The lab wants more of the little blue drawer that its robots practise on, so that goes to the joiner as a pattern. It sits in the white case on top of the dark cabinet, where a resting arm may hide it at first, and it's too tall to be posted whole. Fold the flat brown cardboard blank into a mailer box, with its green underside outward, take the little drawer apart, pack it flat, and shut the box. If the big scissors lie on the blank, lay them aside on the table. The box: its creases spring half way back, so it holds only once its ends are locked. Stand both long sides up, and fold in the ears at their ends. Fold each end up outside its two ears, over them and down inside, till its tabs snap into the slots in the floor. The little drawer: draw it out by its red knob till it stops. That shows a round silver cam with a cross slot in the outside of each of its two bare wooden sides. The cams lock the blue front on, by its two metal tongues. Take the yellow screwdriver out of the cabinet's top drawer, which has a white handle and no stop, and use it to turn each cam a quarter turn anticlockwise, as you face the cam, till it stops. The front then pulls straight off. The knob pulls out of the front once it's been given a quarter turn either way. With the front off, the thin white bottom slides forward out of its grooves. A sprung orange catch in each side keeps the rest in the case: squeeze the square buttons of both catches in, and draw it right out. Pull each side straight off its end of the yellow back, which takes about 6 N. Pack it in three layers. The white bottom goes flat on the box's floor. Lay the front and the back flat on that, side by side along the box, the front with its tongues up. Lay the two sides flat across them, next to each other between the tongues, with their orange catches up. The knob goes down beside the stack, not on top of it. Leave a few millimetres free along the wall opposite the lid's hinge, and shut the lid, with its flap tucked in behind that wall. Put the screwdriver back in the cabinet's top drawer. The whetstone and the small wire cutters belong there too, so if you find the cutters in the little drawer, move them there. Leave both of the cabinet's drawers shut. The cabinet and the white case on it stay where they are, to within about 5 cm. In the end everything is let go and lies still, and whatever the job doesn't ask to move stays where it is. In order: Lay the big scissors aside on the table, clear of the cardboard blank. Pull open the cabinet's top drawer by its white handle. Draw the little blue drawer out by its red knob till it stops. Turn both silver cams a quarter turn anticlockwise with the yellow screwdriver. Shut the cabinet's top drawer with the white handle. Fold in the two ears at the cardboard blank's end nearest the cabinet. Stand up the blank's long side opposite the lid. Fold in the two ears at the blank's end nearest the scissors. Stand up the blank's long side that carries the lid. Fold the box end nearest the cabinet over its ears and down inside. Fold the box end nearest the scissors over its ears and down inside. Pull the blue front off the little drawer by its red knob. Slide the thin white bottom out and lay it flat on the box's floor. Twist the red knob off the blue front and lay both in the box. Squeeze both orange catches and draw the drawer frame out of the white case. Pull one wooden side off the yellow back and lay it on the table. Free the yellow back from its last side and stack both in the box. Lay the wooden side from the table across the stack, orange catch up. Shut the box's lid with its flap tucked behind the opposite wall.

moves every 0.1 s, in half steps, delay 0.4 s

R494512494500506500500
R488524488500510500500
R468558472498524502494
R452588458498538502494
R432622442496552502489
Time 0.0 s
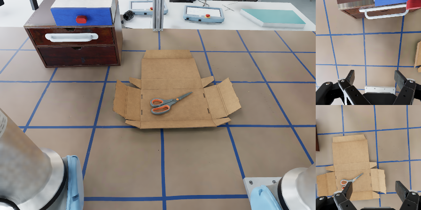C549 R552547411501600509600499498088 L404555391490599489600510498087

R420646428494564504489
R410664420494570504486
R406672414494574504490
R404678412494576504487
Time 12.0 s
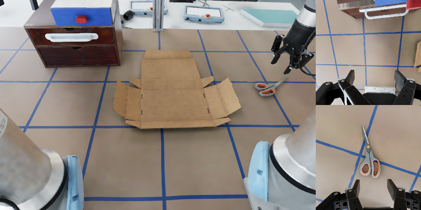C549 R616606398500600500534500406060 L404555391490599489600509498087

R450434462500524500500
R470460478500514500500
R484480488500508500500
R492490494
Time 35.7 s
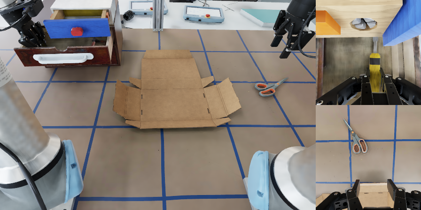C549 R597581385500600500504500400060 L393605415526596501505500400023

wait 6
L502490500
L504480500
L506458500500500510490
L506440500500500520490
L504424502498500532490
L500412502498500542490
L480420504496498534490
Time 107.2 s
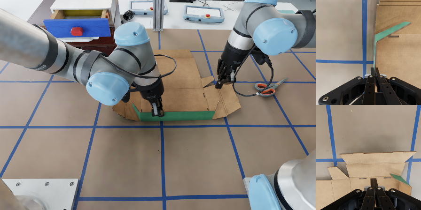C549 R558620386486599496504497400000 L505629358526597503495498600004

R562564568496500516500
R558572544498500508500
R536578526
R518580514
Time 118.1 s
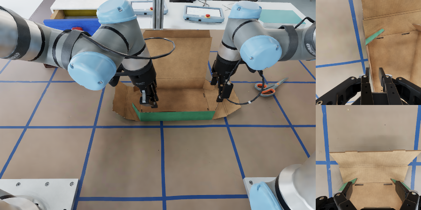C549 R558628382500600499505499400088 L498615360527596506514489598021

L372504536548596498493
L372516536548596496494
L372524536548596496494
L376530534548594496494
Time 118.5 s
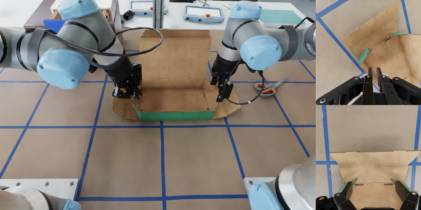C549 R558628382500600500505500400088 L485611364532594512545474585013

L378532534548592496494
L400528528540576496500
L418524522532562498500
L446516514520540498500
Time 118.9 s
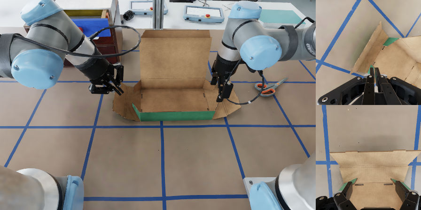C549 R558628382500600500505500400088 L470612369539591516574459554006

L468510508512524498500
L482506504506514500500
L490502502504506500499
L496500502
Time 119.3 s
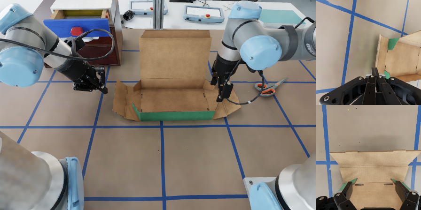C549 R558628382500600500505500400088 L455616373547587516586451513001

hold
hold
hold
hold
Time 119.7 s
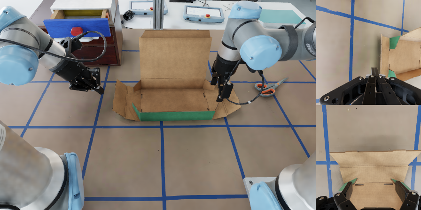C549 R558628382500600500505500400088 L452617373549586516587450505001

L504514500500500494499
L508528500500500488499
L514556498500500474499
L522580498502500462499
L526574498502500464499
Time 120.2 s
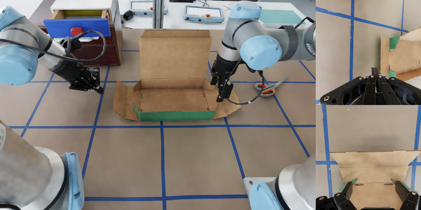C549 R558628382500600500505500400088 L452616374549586516587450504001

L530564498502500470499
L534538500500500484499
L538516500500500494499
L542500500498500502499
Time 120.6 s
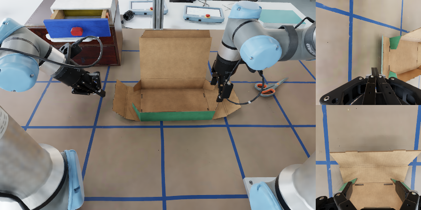C549 R558628382500600500505500400088 L454622374556581516582443504001

L546490500498500508499
L544484500498500506499
L542478502
L542474502500500500499
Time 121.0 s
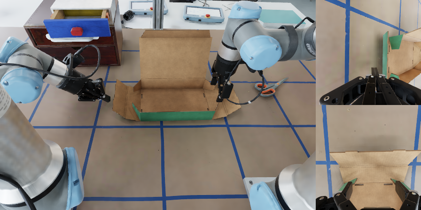C549 R558628382500600499505499400088 L457627374563576517576435503001

L540470502
L542472502500500494514
L544474504502500490507
L546482504502500484522
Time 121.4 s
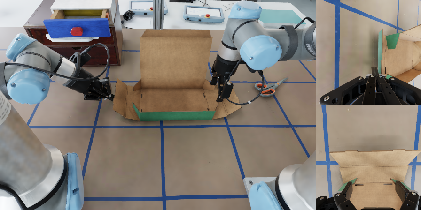C549 R558628382500600499505499400088 L463626374562577516578437504001

L546488504502500482521
L544502502500500478526
L542516500500500478531
L542522500500500478524
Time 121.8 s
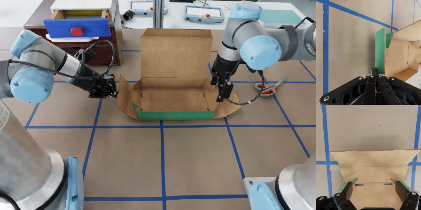C549 R558628382500600499505499400088 L468623374563576517576436504007

L542526500500500478523
L544522500500500478508
L546518500500500480506
L546508500500500484500
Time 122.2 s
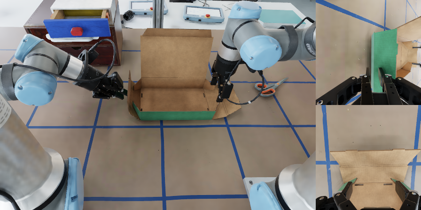C549 R558628382500600499505499400088 L472622375568571517572430503023

L546498498500500490500
L546492498498500498500
L546488498498500504500
L546488500498500516500
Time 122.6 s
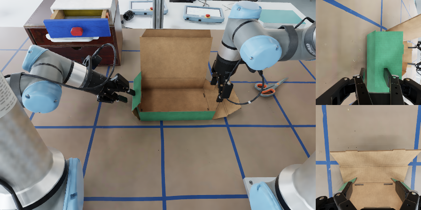C549 R558628382500600500505500400088 L477625375574564518565424503046

L544490502498500526500
L538494502498500542500
L532500502498500554500
L524506502498500560500
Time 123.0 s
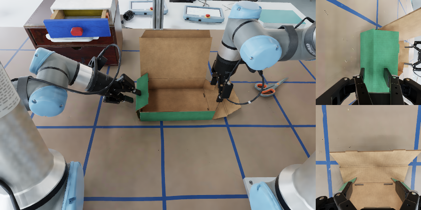C549 R558628382500600500505500400088 L483624375576562517563422503046

L518510504498500564500
L510516502498500566500
L506522502498500566500
L496528502498498566500
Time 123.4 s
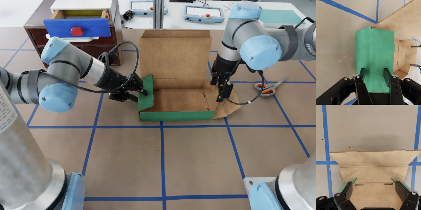C549 R558628382500600500505500400088 L488624375566573516574433503046

L488534502498498566500
L480538500498498564500
L474538500498500564500
L476532498498500558485
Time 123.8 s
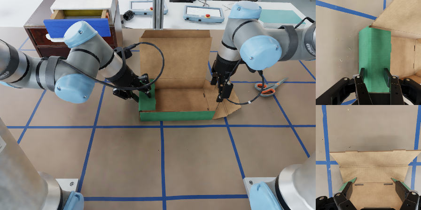C549 R558628382500600500505500400088 L490626375544589515589455504046

L480526498498500552485
L486518498498500538485
L492510498498500524490
L496506500498500514468
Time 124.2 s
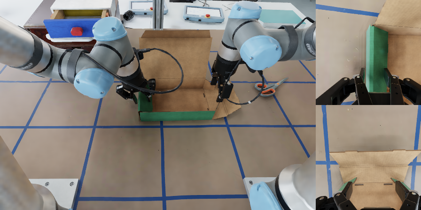C549 R558628382500600499505499400088 L488631375519597515598481504046

L498504500498500508469
L498502500500500504469
hold
L500500500500500500486
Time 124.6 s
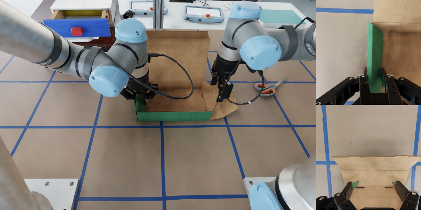C549 R558628381500600499505499400088 L486633375502599514600498504031

L500500500500500500490
L500500500500500500490
L500500500500500500490
hold
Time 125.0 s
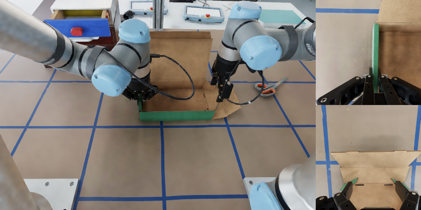C549 R558628381500600499505499400088 L485633375499599514600500504010

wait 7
R500484502
R500468500
R504440500
R508418500
R516418498508480504482
R526426498514462508482
R536440496520440514462
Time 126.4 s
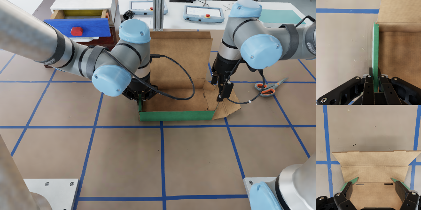C549 R558626382500600500505500400088 L485633375499599514600500504010

R546454494524426516462
R552464496528416518460
R556472496530410520460
R558480494532408520460
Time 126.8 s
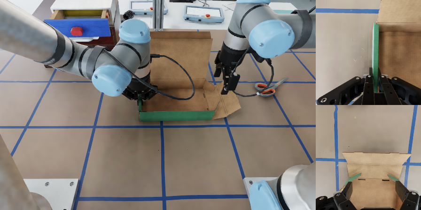C549 R560617382498600502511502401084 L485633375499599514600500504010

R558486494532408520460
R560496494534406520462
R562504494534404520472
R564514492534400522478
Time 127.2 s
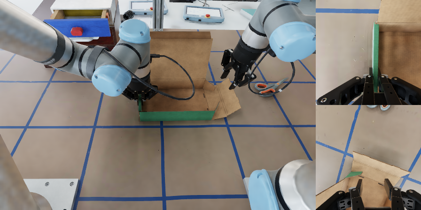C549 R565612381490599510538513409049 L486633375499599514600500504010

R564522492534400522488
R564530492534398522493
R564534492536400524494
R554532492530414520494
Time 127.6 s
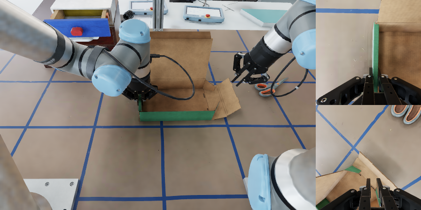C549 R573611381475595516571530437012 L485633375499599514600500504010

R546528492526428518500
R532518496518452512500
R520512496512470508500
R510506498506484504500
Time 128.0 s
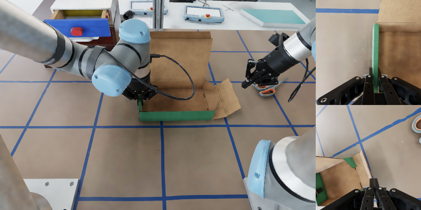C549 R581614380459590515587543476003 L485633375499599514600500504010

R504504498502492502500
hold
hold
hold
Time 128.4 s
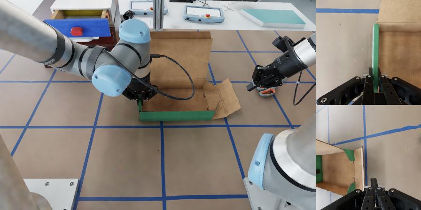C549 R585617379451586512587549501000 L485633375499599514600500504010

hold
hold
hold
R496512500500500506500
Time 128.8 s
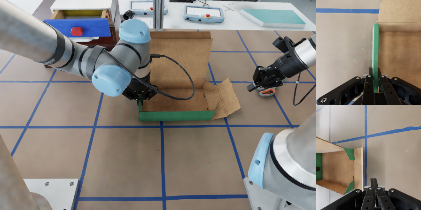C549 R585617379450586512587550504000 L485633375499599514600500504010

R494524500500500512500
R486550498500502524500
R480574496500502534500
R474574494498502536500
R470568494498502534500
R466548496500502524500
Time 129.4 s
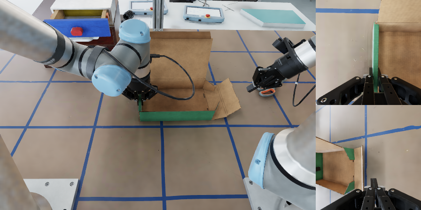C549 R585618379448585511586552504000 L485633375499599514600500504010

R460530496500502516500
R456514498500500508500
R454504498
R454496498
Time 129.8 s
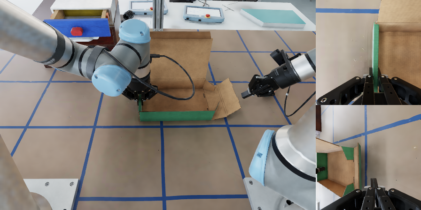C549 R582627379437577511578563503000 L485633375499599514600500504010

R454490498500500504500
R456482498500500504514
R456478498502500506506
R456476498502500506511
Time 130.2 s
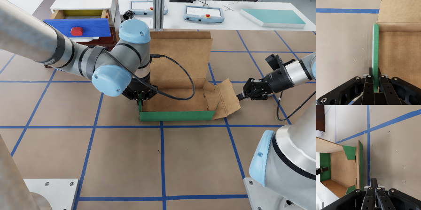C549 R578629378434574511575567503000 L485633375499599514600500504010

R456474496500500506511
R454480496500500510518
R454484496500500512514
R452492498500500514525
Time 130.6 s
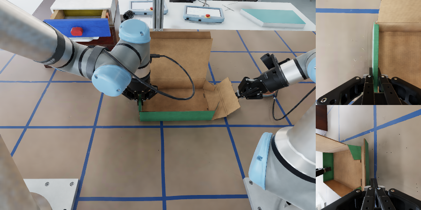C549 R573628378432573511573568503003 L485633375499599514600500504010

R452498498500500514522
R450504498500500514522
R452510498500500514515
R452506498500500512513
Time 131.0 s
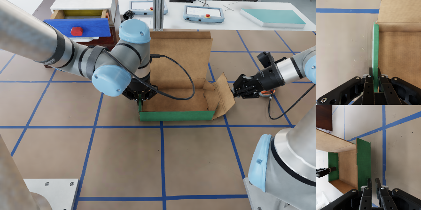C549 R567625378430570511571570503014 L485633375499599514600500504010

R452504498500500510508
R452496496500500506506
R454492496
R454488496500500496500
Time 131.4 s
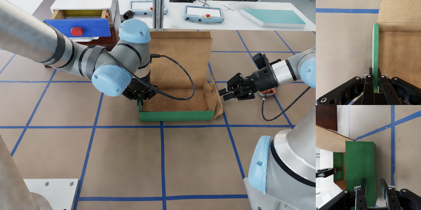C549 R562625378426566511567574503035 L485633375499599514600500504010

R454488498500500490500
R456488498500500482500
R458492498502500474500
R466498498502500460506
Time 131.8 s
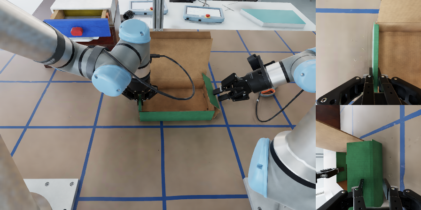C549 R556625378424564511565576503042 L485633375499599514600500504010

R472502498502500448506
R480508498504500442506
R484512500504502438506
R492518504506502438500
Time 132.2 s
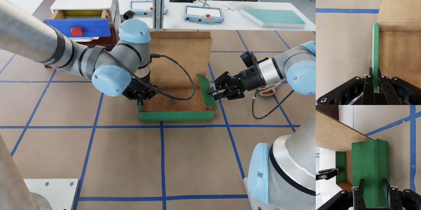C549 R551624377428569511569572502042 L485633375499599514600500504010

R496522504506502438500
R506528504506500438500
R512532504504500438500
R520534504504500440494
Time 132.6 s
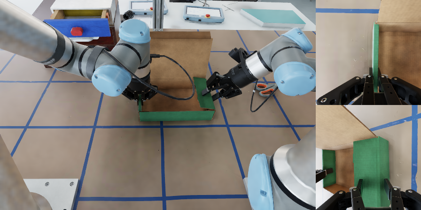C549 R548626377446583510584554503048 L485633375499599514600500504010

R524534504504500440494
R522528504504500446483 L500500500500500500520
R520522502504500450484 L500500500500500500520
R512514502502500464486 L500500500500500500520
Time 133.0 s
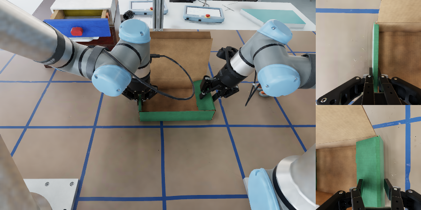C549 R548629377469594512595530504048 L485633375499599514600500504010

R508508502502500478489 L500500500500500500520
R504504502502500488463 L500500500500500500508
R502502500500500494469
R500502500500500498469
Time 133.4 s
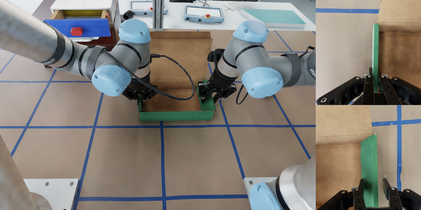C549 R551633377492599513600508504039 L485633375499599514600500504016

R500500500500500498469
R498500500500500500477
R500500500500500500490
R500500500500500500490
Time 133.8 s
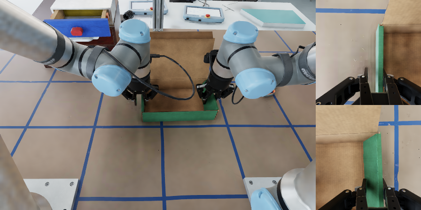C549 R552634377499599513600500504027 L485633375499599514600500504030

R500500500500500500490
hold
hold
hold
